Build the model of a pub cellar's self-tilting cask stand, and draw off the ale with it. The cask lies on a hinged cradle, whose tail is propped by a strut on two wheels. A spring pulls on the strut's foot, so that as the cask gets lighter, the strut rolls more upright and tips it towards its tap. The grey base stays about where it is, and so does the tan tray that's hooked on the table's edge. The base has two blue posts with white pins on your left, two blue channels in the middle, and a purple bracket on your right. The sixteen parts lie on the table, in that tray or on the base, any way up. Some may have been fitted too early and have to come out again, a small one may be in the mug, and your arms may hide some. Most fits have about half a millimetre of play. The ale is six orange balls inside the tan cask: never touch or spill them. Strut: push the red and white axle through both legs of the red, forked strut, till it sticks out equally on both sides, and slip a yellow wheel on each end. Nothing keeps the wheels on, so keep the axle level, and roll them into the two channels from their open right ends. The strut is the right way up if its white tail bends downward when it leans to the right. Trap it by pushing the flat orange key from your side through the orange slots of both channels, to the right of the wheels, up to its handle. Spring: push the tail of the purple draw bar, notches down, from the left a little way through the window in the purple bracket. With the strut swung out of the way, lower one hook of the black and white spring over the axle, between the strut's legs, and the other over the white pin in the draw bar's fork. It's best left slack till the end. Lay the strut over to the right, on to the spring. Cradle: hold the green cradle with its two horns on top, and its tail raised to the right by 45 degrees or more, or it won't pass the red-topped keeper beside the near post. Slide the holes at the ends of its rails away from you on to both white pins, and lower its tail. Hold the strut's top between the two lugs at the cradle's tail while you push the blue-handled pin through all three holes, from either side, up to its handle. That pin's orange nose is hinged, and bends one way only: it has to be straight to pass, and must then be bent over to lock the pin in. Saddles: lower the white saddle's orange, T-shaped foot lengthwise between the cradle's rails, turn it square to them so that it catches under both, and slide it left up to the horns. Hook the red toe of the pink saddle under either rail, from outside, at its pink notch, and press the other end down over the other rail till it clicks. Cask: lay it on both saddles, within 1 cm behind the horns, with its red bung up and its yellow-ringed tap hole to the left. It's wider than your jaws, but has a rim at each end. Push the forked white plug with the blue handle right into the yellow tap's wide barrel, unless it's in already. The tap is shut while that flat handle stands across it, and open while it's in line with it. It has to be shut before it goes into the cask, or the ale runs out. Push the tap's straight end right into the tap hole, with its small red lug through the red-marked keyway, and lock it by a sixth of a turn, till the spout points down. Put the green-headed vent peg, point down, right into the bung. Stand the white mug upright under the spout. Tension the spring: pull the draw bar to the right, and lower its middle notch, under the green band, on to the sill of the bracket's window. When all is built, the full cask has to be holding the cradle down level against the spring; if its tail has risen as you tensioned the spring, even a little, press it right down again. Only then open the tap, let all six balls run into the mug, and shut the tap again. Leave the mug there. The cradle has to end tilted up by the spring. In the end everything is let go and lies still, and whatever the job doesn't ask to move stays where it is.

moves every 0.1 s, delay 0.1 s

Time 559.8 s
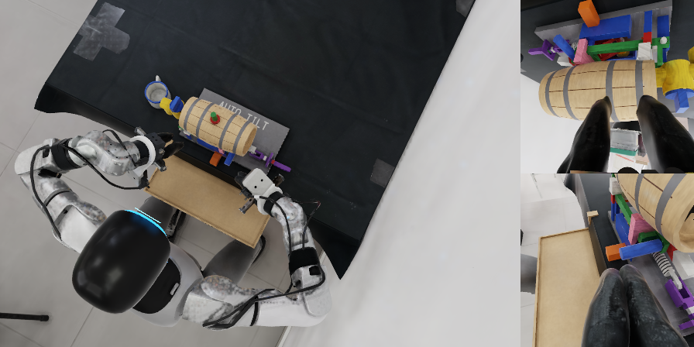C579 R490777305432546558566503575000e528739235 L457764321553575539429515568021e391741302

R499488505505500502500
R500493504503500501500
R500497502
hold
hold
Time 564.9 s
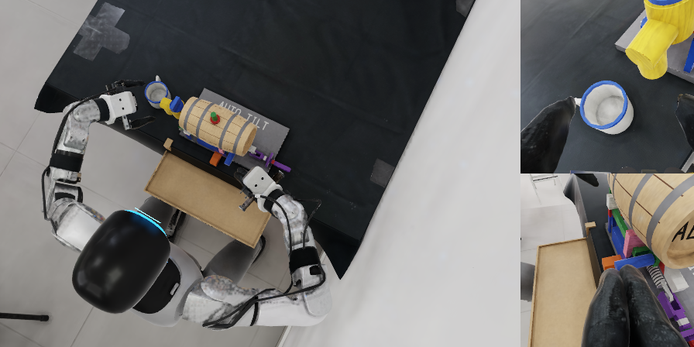C579 R489775306432542560566500575000e528739236 L437782352575553540531525408077e396760288

L496511510488488490500
L496510509489489491500
L497507506493492494500
L499506504495494495500
L501504504497496496500
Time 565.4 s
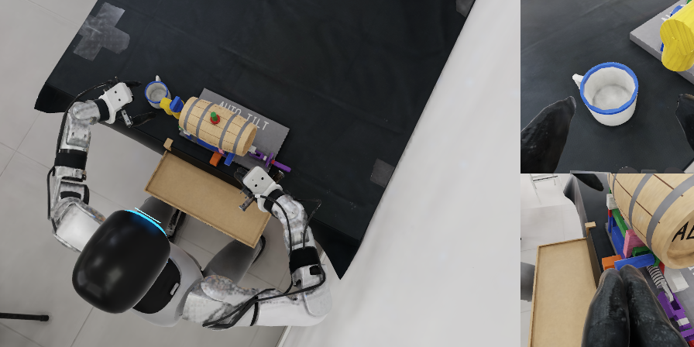C579 R489775306432542560566500575000e528739236 L434787355574552544547508412077e399761289

L501504504497497496500
L501502503498498497500
L502502503498498497500
L502501503499498497500
L502501503499498497500
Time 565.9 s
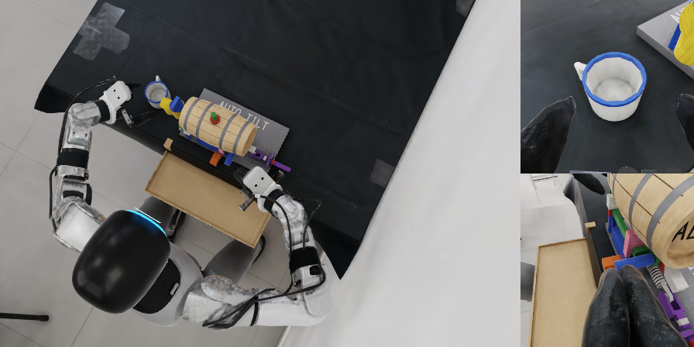C579 R489775306432542560566500575000e528739236 L433790356573551544551501414077e400761289

L502500502
L503498502
L504497502
L504496502
L504495501
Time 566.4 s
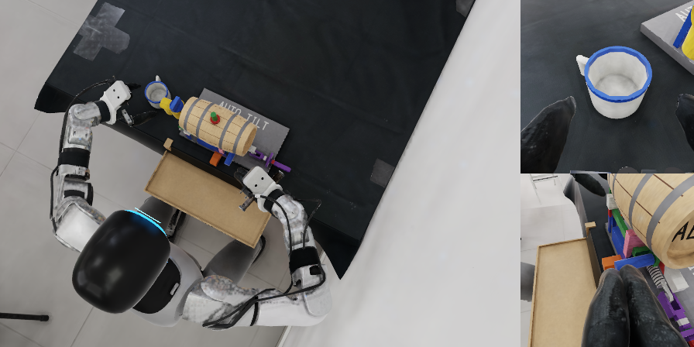C579 R489775306432542560566500575000e528739236 L433791357573551545553499415077e400762290

L504495501
L504495501
L503496501
L503497500
L502499500
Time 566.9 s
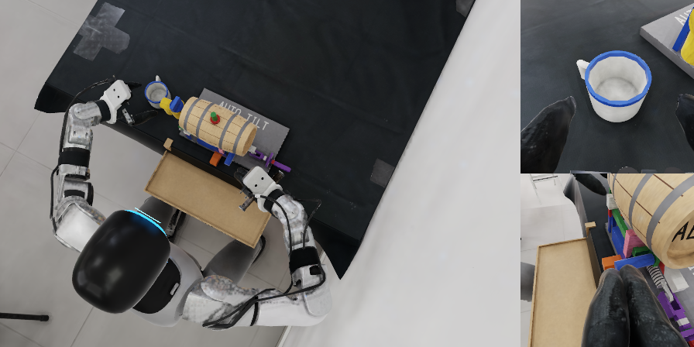C579 R489775306432542560566500575000e528739236 L434790357574550545552500415077e400762290

hold
hold
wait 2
L503505503
L506509506
L507511506
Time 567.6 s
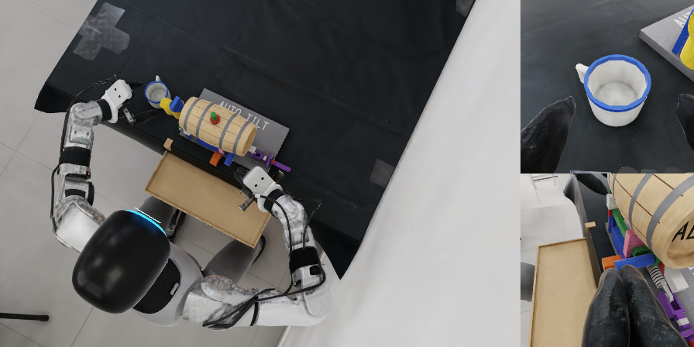C579 R489775306432542560566500575000e528739236 L435791358575549545552500415077e401762291

L505512504
L504510503
L503507502
L502506502
L502506502
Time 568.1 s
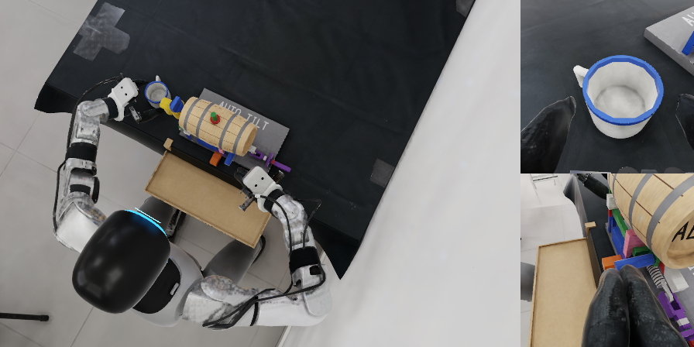C579 R489775306432542560566500575000e528739236 L437794360574549545552499415077e404761293

L503506502
L503506502500499501500
L503506502
L502505501
L501503500500501501460
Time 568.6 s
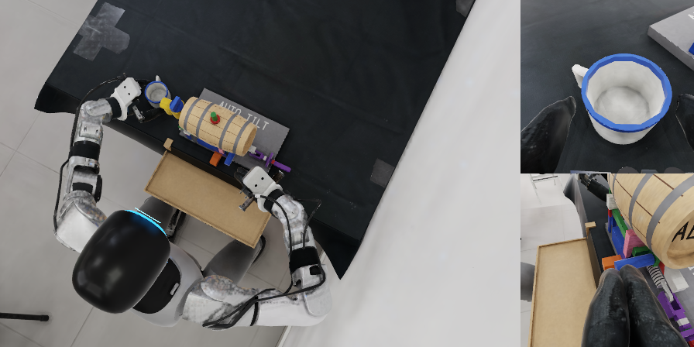C579 R489775306432542560566500575000e528739236 L438796361574549546553499416077e405761294

L501502500500501501460
L501501500500501501460
L500501500500501502460
L500501499500501502460
L500501500500500501460
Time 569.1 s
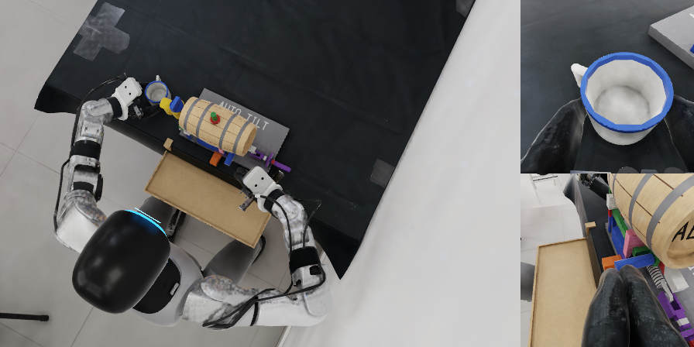C579 R489775306432542560566500575000e528739236 L439796361574549546553500415058e405761295

hold
hold
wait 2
L502498498500501500490
L503495495
L508495490500504500490
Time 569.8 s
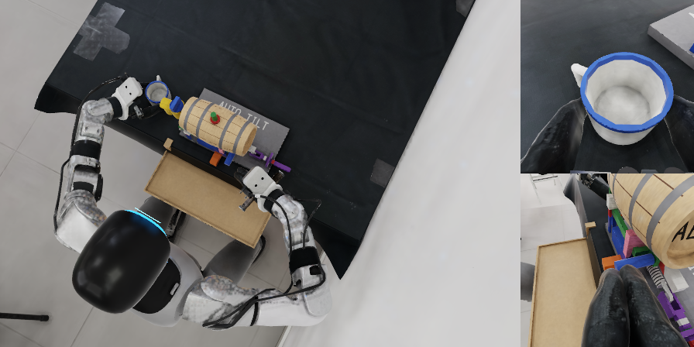C579 R489775306432542560566500575000e528739236 L439796360573551546553500415058e405762294

L512496486500507499490
L515497485500508499490
L515498483500508499490
L514498484501508499490
L513497486501507499490
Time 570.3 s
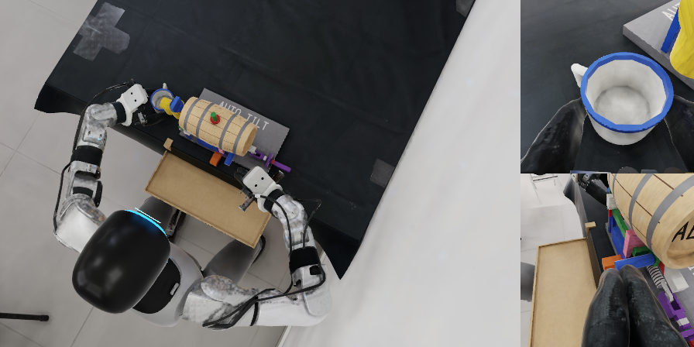C579 R489775306432542560566500575000e528739236 L443796354577551538545499411058e405763291

L511497488501506499490
L510498489501506499490
L508499491500505499490
L506499494500503499490
L505498495501503499490
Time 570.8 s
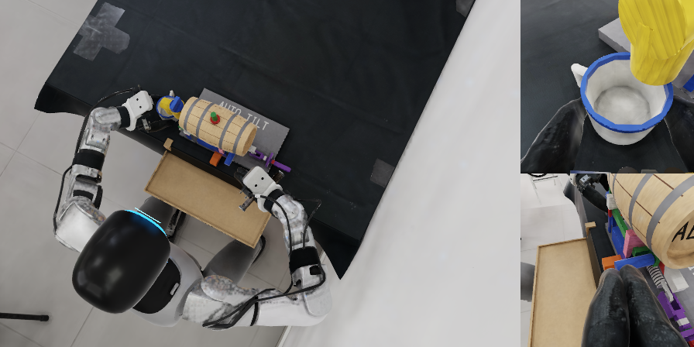C579 R489775306432542560566500575000e528739236 L447796350580551533539500408058e405764290

L505498495
L505498494500503499490
L506498494500503499490
L505499494500503499490
L504499496
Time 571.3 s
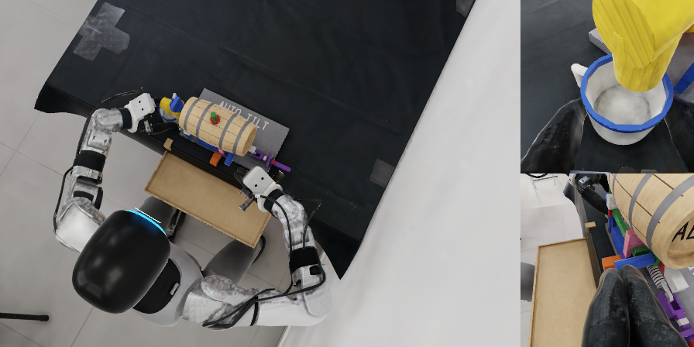C579 R489775306432542560566500575000e528739236 L448796349580551531536500407058e405764289

L503499497
L502498498
L502498498
L502498498
L502498499
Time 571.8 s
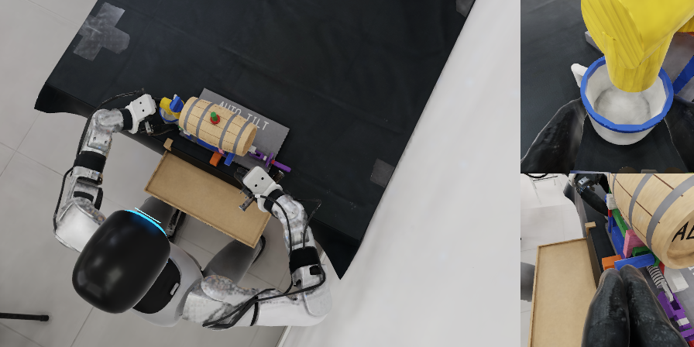C579 R489775306432542560566500575000e528739236 L448796348581551530535500406058e405764289

L502498499
hold
hold
hold
hold
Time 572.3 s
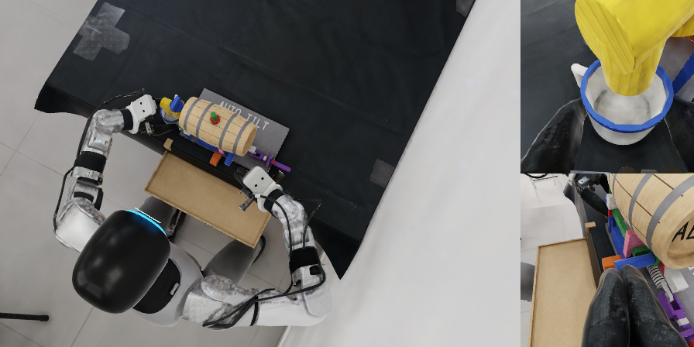C579 R489775306432542560566500575000e528739236 L449795348581550530535500406058e405764289

L500502500
L500504500
L500505500
L500503500
hold
hold
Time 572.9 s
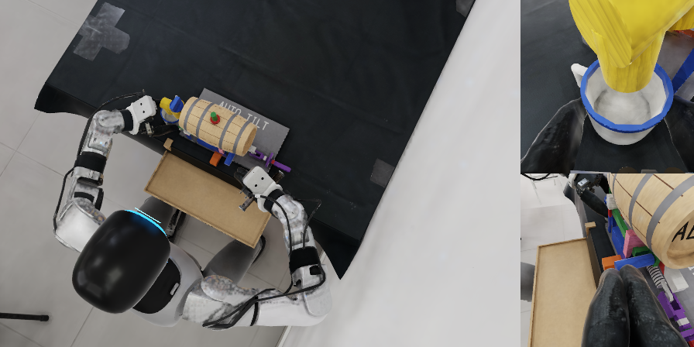C579 R489775306432542560566500575000e528739236 L449796348582550530534500406058e405764289

hold
hold
L500501500500500501514
L500501500500500501511
L500501500500500501509
hold
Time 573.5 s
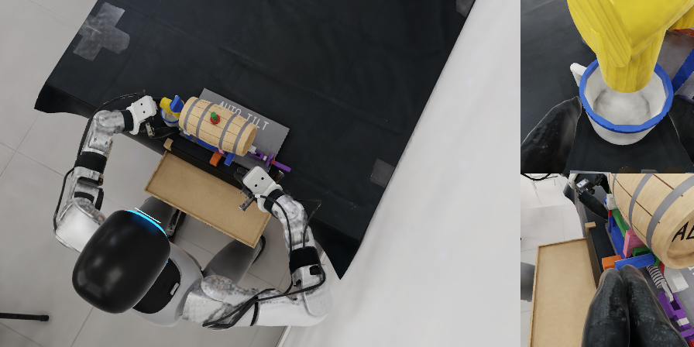C579 R489775306432542560566500575000e528739236 L449796348581550530534500406067e405764289

hold
hold
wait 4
L489493496
L478486492
L473472492499501500500
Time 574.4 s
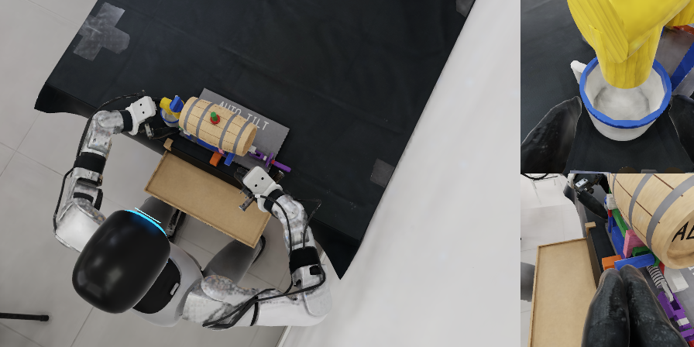C579 R489775306432542560566500575000e528739236 L446795346581551529534500406067e403763288

L475461495499503501500
L483453497498502503500
L489450497497501504500
L503451497495496507500
L511453497494492509500
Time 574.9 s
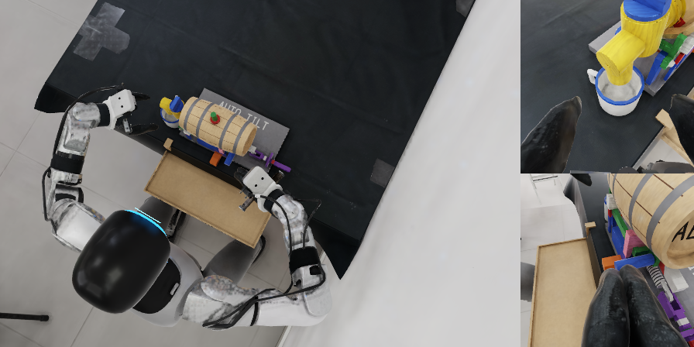C579 R489775306432542560566500575000e528739236 L439777345578557526532500405067e396759289

L522461497493489506460
L525472499491487503460
L520485500492489501472
L512494501493491501492
L506499501495493501500
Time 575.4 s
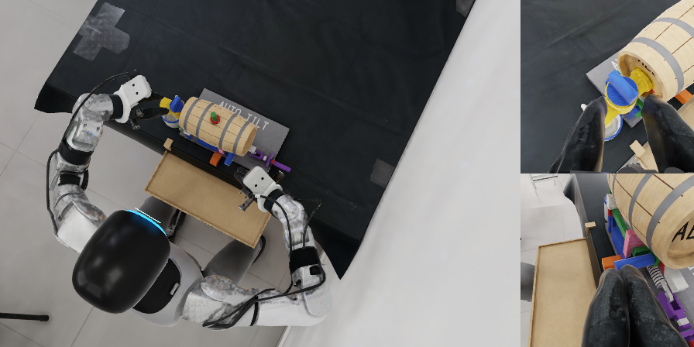C579 R489775306432542560566500575000e528739236 L450763344572563530543493410027e400755299

L505499502497495500500
L504499502498496500500
L503499503498497499500
L504498503498497499500
L503498503498497499500
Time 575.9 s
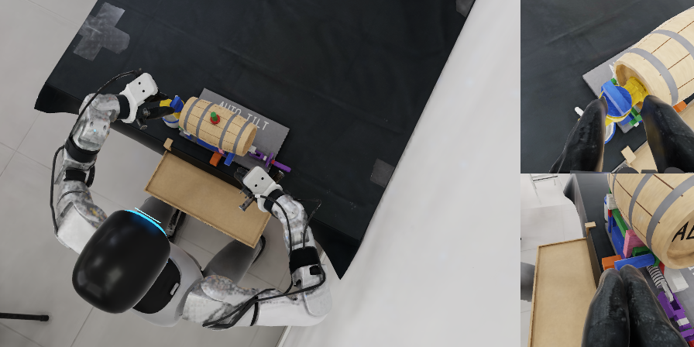C579 R489775306432542560566500575000e528739236 L453762344572563530546490412027e403754302

L503499503498496500500
L501499503499497500500
L500500503
L499500503
L499500503
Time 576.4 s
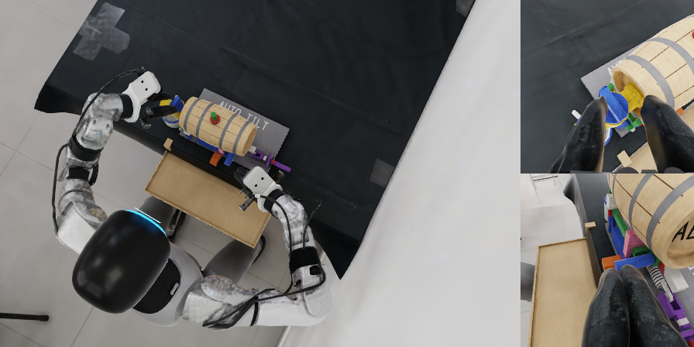C579 R489775306432542560566500575000e528739236 L455762344571563531548489413027e404754303

L499500503
L499500503
L499500502
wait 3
Le489491501
Le477482502
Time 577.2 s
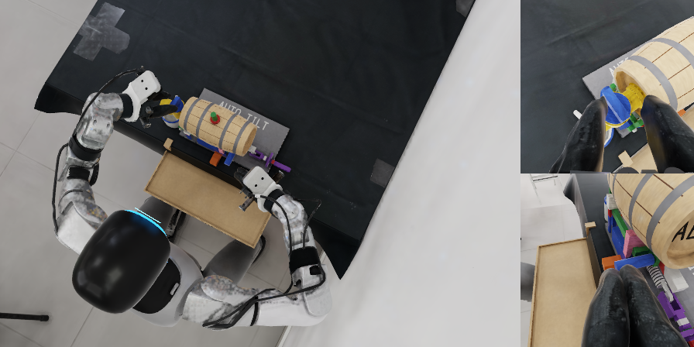C579 R489775306432542560566500575000e528739236 L454762346569563535551491415027e403752303

L502499495498502499500e469473501
L504499495498501498500e471470500
L503499497e477474500
hold
L495498504500497500500
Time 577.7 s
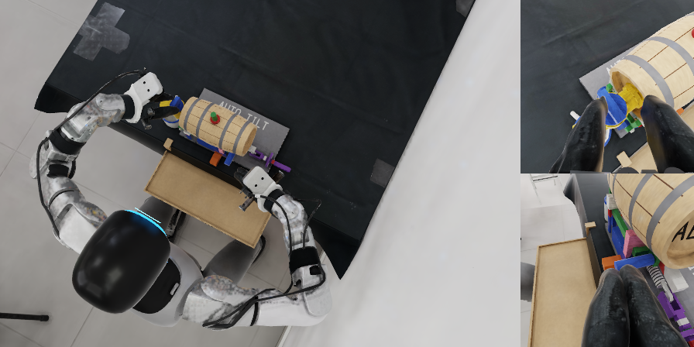C579 R489775306432542560566500575000e528739236 L456762343572563530546488412027e395745303

L493498506500496501500
L494498506501497501500
L497499503
hold
hold
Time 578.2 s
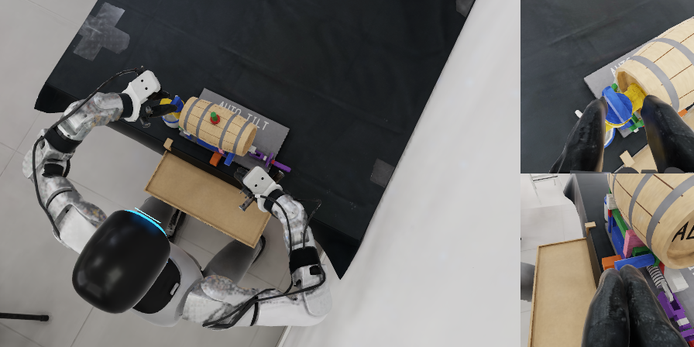C579 R489774306432542560566500575000e528739236 L454762345570563532549489414027e393743303

hold
hold
hold
L501501503499492500500
L503502505499485501500
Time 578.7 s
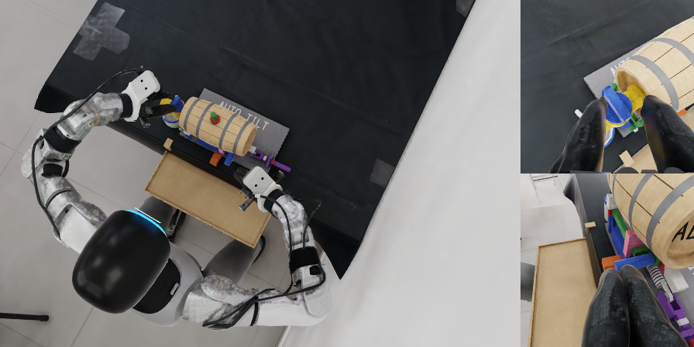C579 R489774306432542560566500575000e528739236 L454762346569564534552489415027e394744303

L505502505499482501500
L503502505499481502500e524518503
L500504505499481503500e520514501
L501504502498481502500
L502505499498482501500
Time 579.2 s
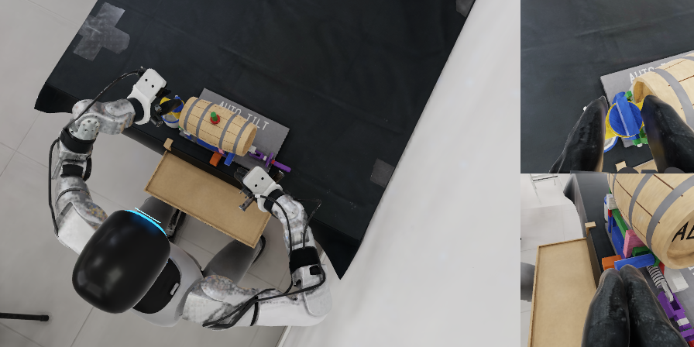C579 R489774306432542560566500575000e528739236 L455764349554566552575490435027e402751304

L501504499498482501500e502503498
L502505498498487501500e497500498
L504506496498492500500
L504506496499495499500
L504506496500496500500
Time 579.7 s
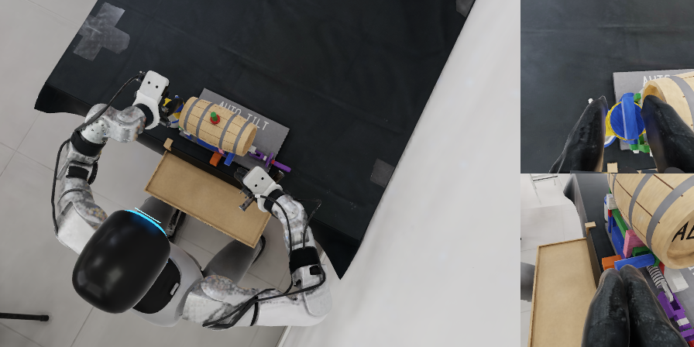C579 R489774306432542560566500575000e528739236 L455766349542568561587490452027e404754303

L503506497500496500500
L503505498500497500500
L502503499
L503501499
L503501498
